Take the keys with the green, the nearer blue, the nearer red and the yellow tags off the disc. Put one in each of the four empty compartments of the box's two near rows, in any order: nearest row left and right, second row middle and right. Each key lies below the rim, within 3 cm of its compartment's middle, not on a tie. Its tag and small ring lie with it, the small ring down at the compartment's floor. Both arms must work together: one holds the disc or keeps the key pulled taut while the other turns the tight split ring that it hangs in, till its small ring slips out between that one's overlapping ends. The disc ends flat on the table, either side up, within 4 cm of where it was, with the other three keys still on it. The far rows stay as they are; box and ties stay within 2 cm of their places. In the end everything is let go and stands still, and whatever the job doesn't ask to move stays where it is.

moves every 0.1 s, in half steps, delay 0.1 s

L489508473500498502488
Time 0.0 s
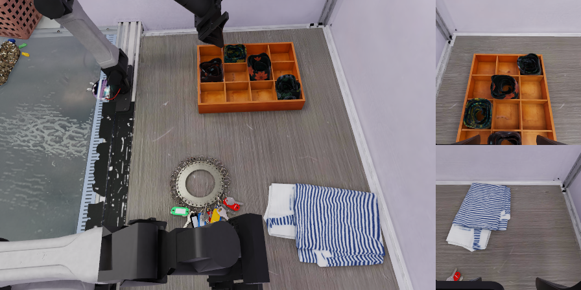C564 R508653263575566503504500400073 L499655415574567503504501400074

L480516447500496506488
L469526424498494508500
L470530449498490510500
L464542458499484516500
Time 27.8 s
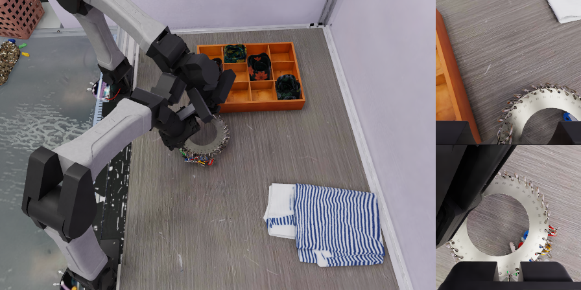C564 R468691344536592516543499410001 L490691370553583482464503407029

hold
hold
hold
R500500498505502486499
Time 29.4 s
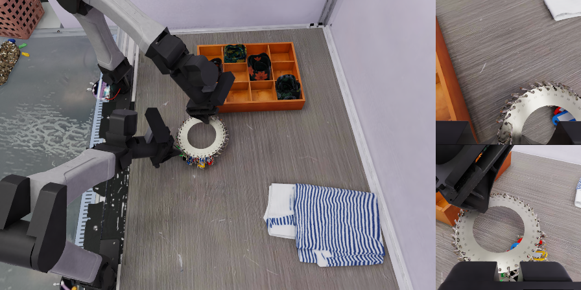C564 R468697342580549535542495409001 L489691368552583480462502408028

R513466515532500449499 L508496504
R513466517532502447499 L506496502
R513464515534502448499 L504496498
R509458512528502461499 L502496496
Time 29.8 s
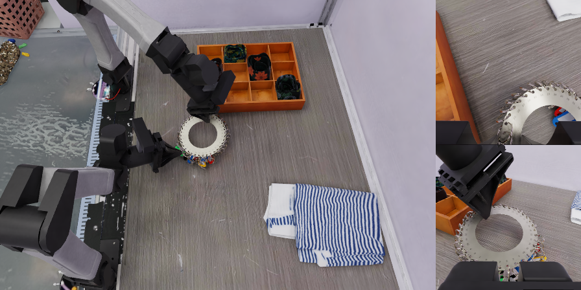C564 R468698343587528540543495410001 L490691369552583481463502407028

R508452510523500475499 L502496496
R506448510519500487499 L502496496
R504454510516502493499 L500498496
R504464510514502495499 L494500496
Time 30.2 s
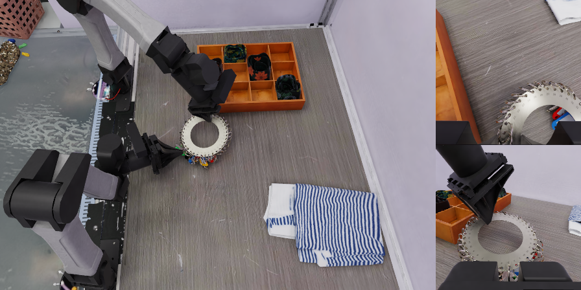C564 R469697343590513541542493410001 L491691370554582482464503407028

R502470508512502497499 L494500496
R502470510512500497499 L494502496
R502472510512500497499 L492502496
R502472510510500496499 L492502496
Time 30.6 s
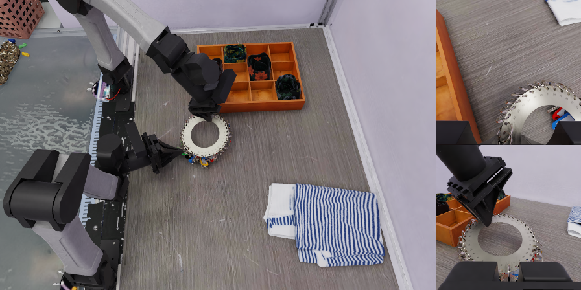C564 R469696343590512541542494409001 L491691370554582482464503407028

R500474510510500496499 L492502496
R500474510510500496499 L492502496
R500474508510500498499 L492502496
R500476510510500498499 L492502496
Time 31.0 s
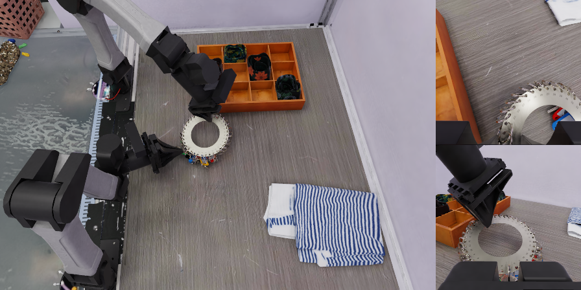C564 R469696343591511541542494409001 L491691370554582482464503407028

R500476508510500498499 L492502496
R500476508510500498499 L492502498
R500476508510500498499 L494502498
R502476508510500498499 L494502498
R500476508510500498499 L494502500
R500476508510500498499 L494502500
R502476508510500498499 L494502500
R502476508510500498499 L494502498
R500476508510500498499 L494502500
R500476508510500498499 L494502500
R502476508510500498499 L494502500
R500476508510500498499 L494502500
R500474508510500498499 L494502500
R500470508510500498499 L494502500
R502466508510500498499 L494502500
R502462508510500498499 L494502500
R502458510510500498499 L494502500
R502458508508500498499 L496502500
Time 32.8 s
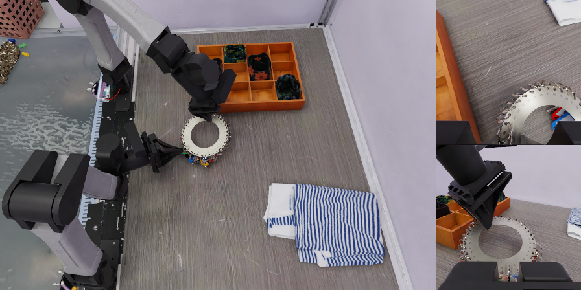C564 R469695343591511541542495409001 L491691369554582482464503407028

R502454510510500498499 L496502502
R501452512510500498499 L498502502
R501448512512500499499 L498502504
R501448514514500497499 L498502506
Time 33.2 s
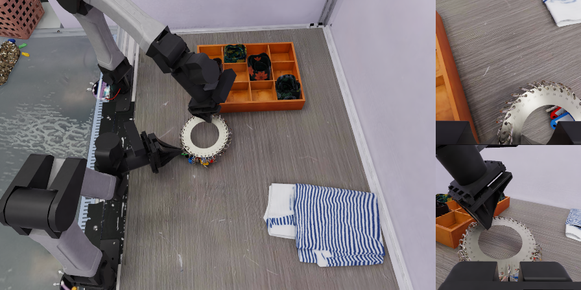C564 R469694343591512541542493409001 L491691369553582480464501407028

R501450516516500497499 L498504508
R501452518516500497499 L498504510
R501452518516500497499 L498504508
R501452518516500497499 L498504508
R501452518516500497499 L498504508
R501452518516500497499 L498504510
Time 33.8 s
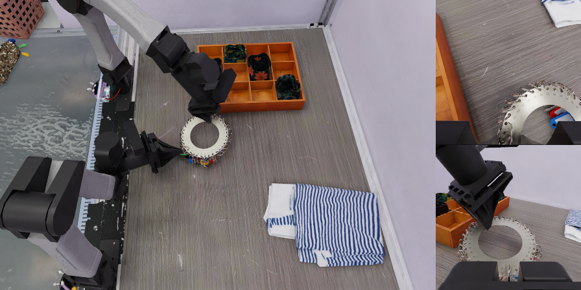C564 R469693342591513541542492409001 L491690368553582480464500407028

R501454518518500497499 L498504510
R501460518518500499499 L498506510506498502490
R501468518516498499499 L498510510506500502490
R499472518516498499499 L496514510506500504490
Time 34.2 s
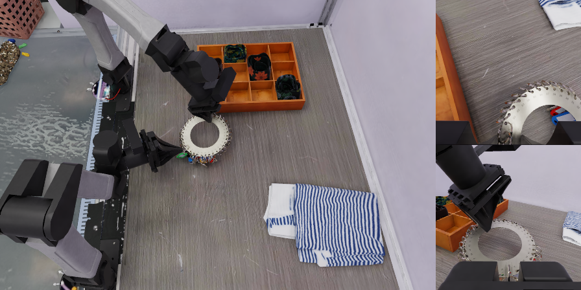C564 R470691342591511540541492409001 L491689368554581479464500407028

R499474518514498501499 L496514510506500504490
R499474518514498501499 L496514510506500502490
R499474518514498501499 L496514508506500502490
R499476518516498499499 L496514508508500502490
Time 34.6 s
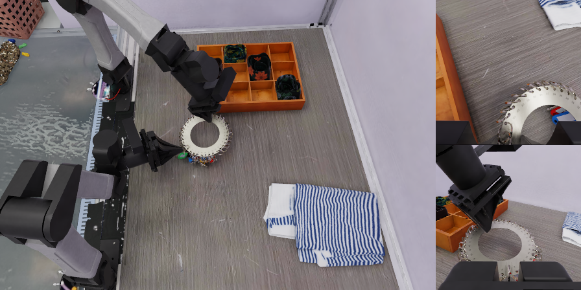C564 R470691342591511540541491409001 L491689368554581479464500407028

R499476518516496499499 L496514510506500502490
R499476518516496501499 L496514510506500502490
R499478518516496501499 L496514510506500504490
R499478518516496501499 L496514510508500502490
R499478518516496501499 L496514510506500502490
R499478518516496501499 L496514510506500502490
R499478518516496501499 L496514510506500504490
R499478518516496501499 L496514510506500502490
R499478518516496501499 L496514510506500502490
R499478516514498501499 L496514508508500502490
R499480516514498499499 L496514510506500502490
R499480514514498501499 L496514510506500502490
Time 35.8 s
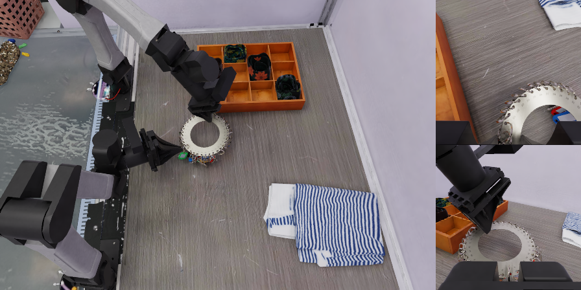C564 R470690342591511540540492409001 L491689368554581479464500407028

R499482512512498501499 L496514508506500504490
R499486512510498500499 L496514508506500504490
R499486512510498500499 L496514508506500504490
R499486512510498500499 L496514508506500504490
R499486512510498500499 L496514508506500502490
R499486512510498500499 L496514508506500502490
R499488512510498500499 L496514508506500502490
R500488510508498500499 L496514508506500502490
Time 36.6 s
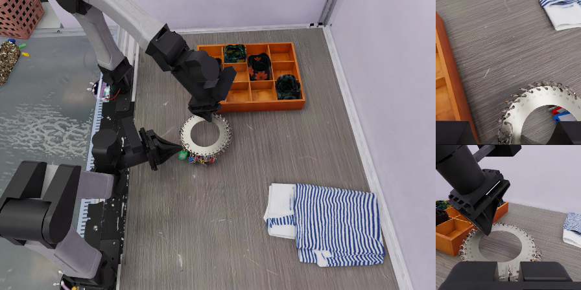C564 R470689343591510540540494409001 L491689369554581479464500407028

R500490510508498500499 L494514506506500504490
R498490510506498500499 L494514506506500504490
R498492508506498500499 L494514504506500504490
R500492508 L494514504506500504490
R500492506 L494514504504502504490
R500494506 L494514504
R498496506 L494514504500502508490
R498500506 L494514504498500510490
R500504506 L494514504493502514490
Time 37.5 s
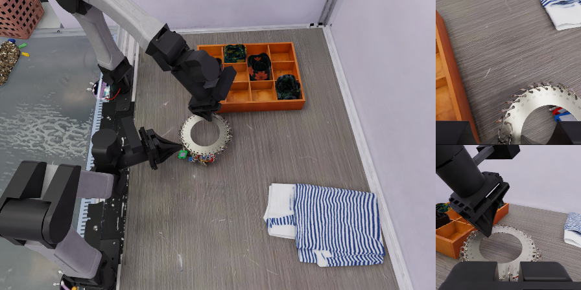C564 R470688343591509540540496409001 L491689369554582480465500407028

R500508504 L492514498491502516490
R500516502 L492514496489502518490
R498522502 L492516494487504517490
R498526500494498500499 L492514494489502514490
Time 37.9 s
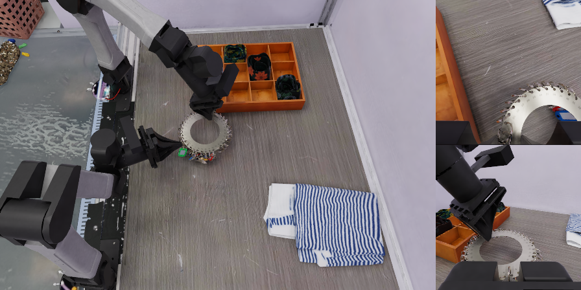C564 R470686344591507541541500409001 L491689370550583476465495406028

R498530498492498500499 L492514492494504510490
R498532496488500501499 L494512490496502508490
R498534494486500501499 L494512490496502506490
R498534494486500501499 L494510490496504506490
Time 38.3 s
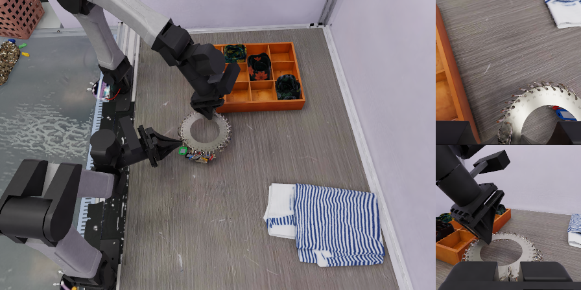C564 R470686345591506541541503409001 L491689371548584475466492406028

R498534494486500501499 L494510490496504506490
R498534494486500501499 L494510490496502506490
R498534492486500501499 L494510490498504506490
R498534492486500501499 L494510490498504506490
R498534492486498501499 L495510488498504506490
R498534492486498501499 L495510488498504506490
R498532492486498501499 L495510488498502506490
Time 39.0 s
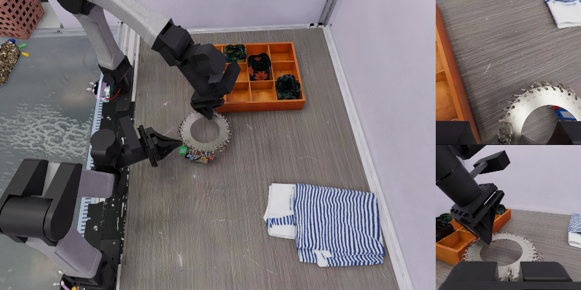C564 R470686345591505541541503409001 L491690371548584475466491406028

R498532492486498501499 L495510488496502506490
R498532492486498501499 L495508488496504506490
R498532492486498501499 L495508488496504506490
R498532492486498501499 L495510488496502506490
R498532492486498501499 L495508488496502506490
R498530492486498501499 L495508488496504506490
R496526492488498501499 L495504488496504504490
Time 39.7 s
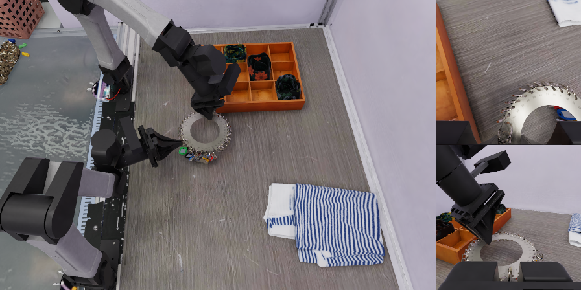C564 R470687345591506541541503409001 L491690371547584475466492406028

R496524492488500501499 L495504486496504504490
R498524492488500501499 L495504486494504504490
R498524490488500501499 L495504486494504504490
R498524490488500501499 L495504486494504504490
R498524490488500501499 L495504486494504504490
R498524490488500501499 L495504486494504504490
R498524490488500501499 L495504486494504504490
R498522490488500501499 L495502486494502504490
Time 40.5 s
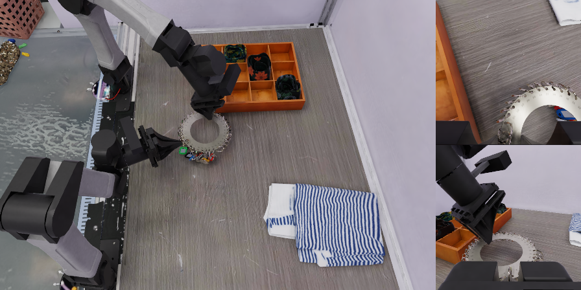C564 R470687345591506541541502409001 L491691371547585476466492406028

R500522490488500501499 L497500486494502504490
R500518490490500502499 L497498488494502502490
R500518490490500500499 L497498488494502502490
R498516492490500500499 L497496488494502502490
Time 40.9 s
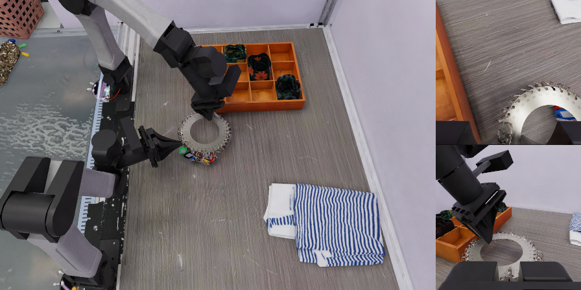C564 R470688345591506541541502409001 L491691371546585476466492406028

R498516492490500500499 L497496488494502502490
R500514490490500500499 L497496488494502502490
R500514490492500500499 L497496488494502502490
R500514490492500500499 L497496488494502502490
R498514490492500500514 L497496488494502502490
R498514490492500500511 L497496488494502502490
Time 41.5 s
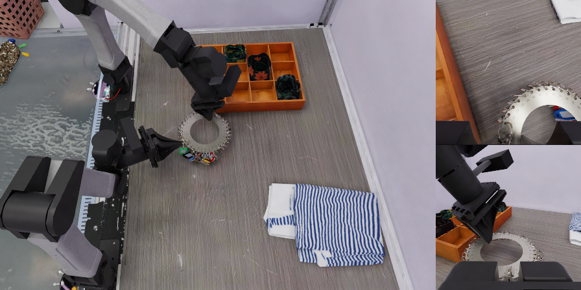C564 R470688345591506541541501409001 L491691371546585476466492406028

R500514490492500500509 L497496488
R503512488492502500500 L502496500
R503514486492504500500 L504498502
R501514488492504500500 L504496502
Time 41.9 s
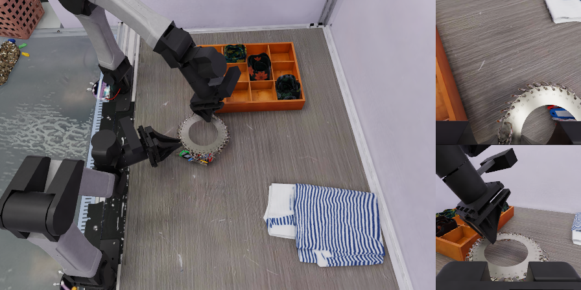C564 R469688346590507543543501410011 L490691369545585472464488407028

R501514486490504500500 L504496502
R491512482492504500500 L504498502
R481510475492504500500 L504498502
R483510473492504500500 L504498502
R491510472483504513500 L508498506504496496490
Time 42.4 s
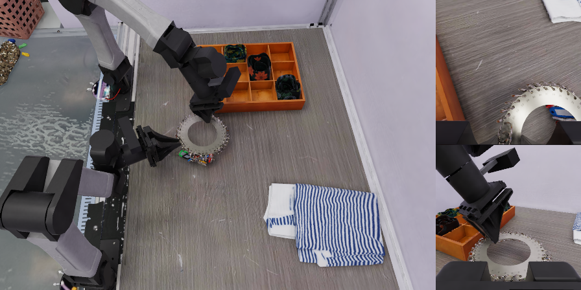C564 R467688347589507544544501410011 L489691368544585470463487408028

R503504472479506525500 L511500513506496494490
R507500476474506537500 L511500515506494494490
R509506478470504541500 L513502517508494494490
R508530466460502544500 L513502519508494494490
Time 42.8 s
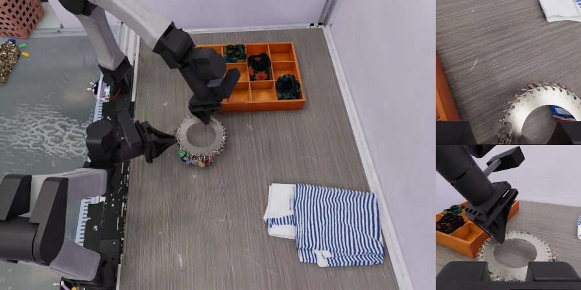C564 R466684348587517546545506411011 L489691367543585469463485408028

R502548456452500548500 L513504519508494494490
R498550452450500548500 L515504519508494494490
R496538454454500548500 L515504519508494494490
R494528454458498548500 L515504519508494494490
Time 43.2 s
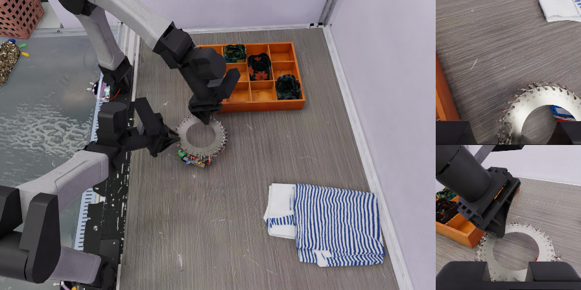C564 R468685349582538543545504411011 L489691367543585469463485408028

R492526454460498548500 L515502519508494494490
R490528453458498548500 L515502519508494492490
R488532453456498550500 L515502519508494494490
R486534453456496550500 L515502519508494494490
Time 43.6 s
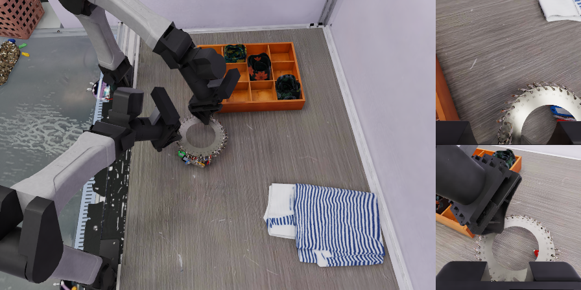C564 R469683349568562538546505411011 L489691367542585469463485408028

R486530451458496550500 L515502519508494492490
R484524449458496550500 L515502519508494492490
R484520451460496550500 L515502519508494492490
R484518453466498536500 L515502519508494492490
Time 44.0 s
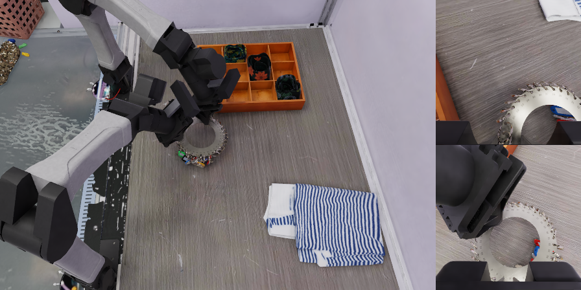C564 R469684348550581530547504412011 L489691367542585469463485408028

R482520453473498523500 L515502519508494494490
R480518453477498511500 L513502519508494494490
R488514461482498505500 L509502514506496496490
R495510470486498501500 L507502512506498496490
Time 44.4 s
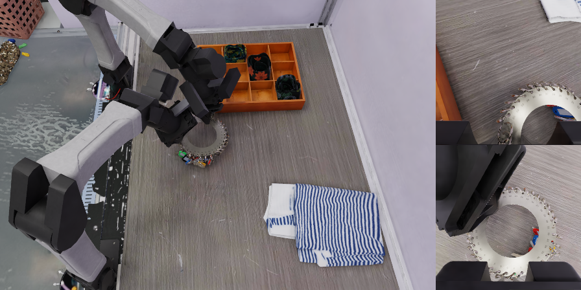C564 R467685346540589524547503412011 L489691368544585470464486408028

R499508474488500499500 L508502510506498496490
R501508474488500499500 L506502510506498496490
R501508474488500499500 L508502510504498496490
R501508474488500499500 L508502510504498496490
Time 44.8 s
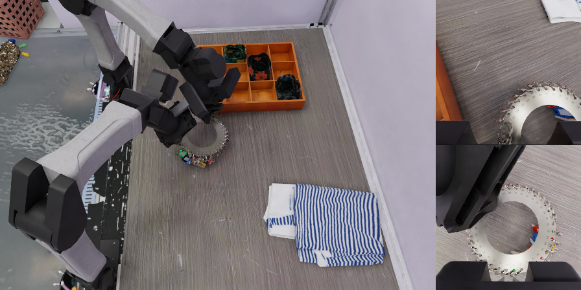C564 R467685346539589524547503412011 L489691368544585470464487408028

R501508474488500497500 L506502510504498496490
R503508474488500497500 L506502508
R503508474488500497500 L506502510
R503508474488500497500 L506502510
R503506474488500497500 L506502510
R503508474488500497500 L504502510
R503506476488500497500 L504502510
R503506476488500497500 L504504508
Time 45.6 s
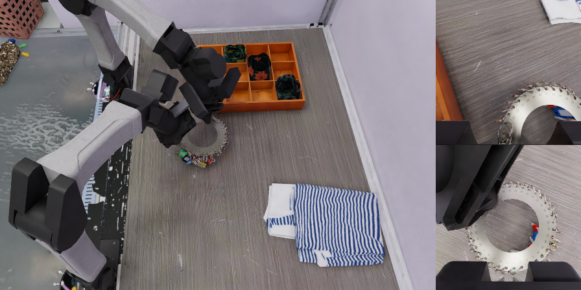C564 R467685345538589524547503412011 L490691368544585471464487408028

R503506478490500498500 L502504508
R505506478490500498500 L502504508
R505506480490500498500 L502504508
R505504480490500498500 L502504508
R505504480490500498500 L500504508
R505504480490500498500 L500504508
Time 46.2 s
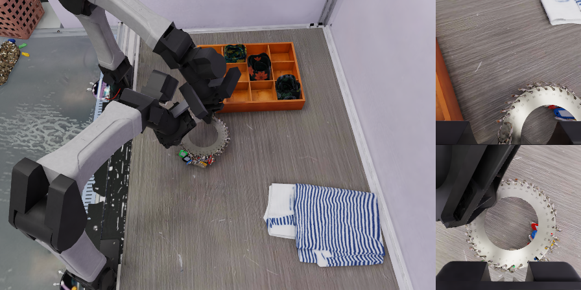C564 R466686345538590523547502412011 L490691368545584471464487408028

R507504482492500496500 L500504508
R507504482492500496500 L502504508
R507504484492500496500 L502504508
R507504484492500496500 L500504508
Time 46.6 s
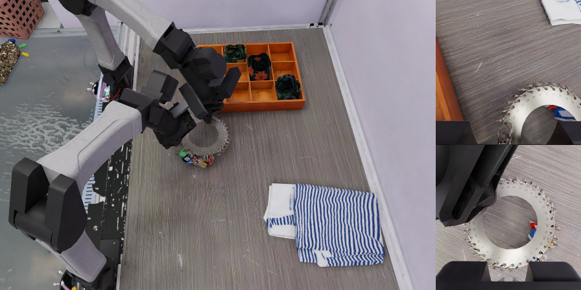C564 R466686344538590522547502412011 L490691368545584471464487408028

R505504484492500498500 L500504508
R505504486492500498500 L498504506
R507510488494496496500 L498504506
R506516492494492494500 L498504506
R506522494496490494500 L500504508
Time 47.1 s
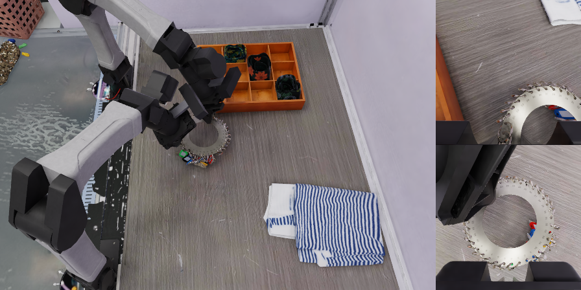C564 R466686344538590522548501412011 L490691368545584471464488407028

R506526496496488494500 L500504508
R504522496496490496500 L498504506
R506518500498492496500 L498504506
R506520502 L498504506
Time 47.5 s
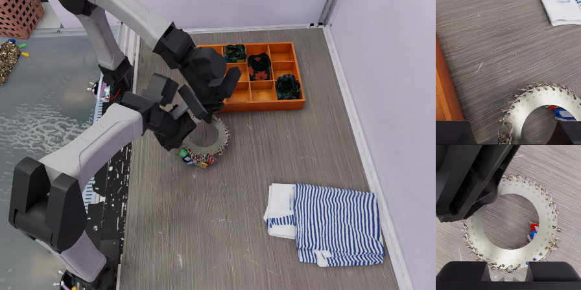C564 R467688344538590522551500414011 L490691368546584471464488407028

R506524500 L498504506
R506528498 L498504506
R504524494 L498504506
R502520492 L498502504
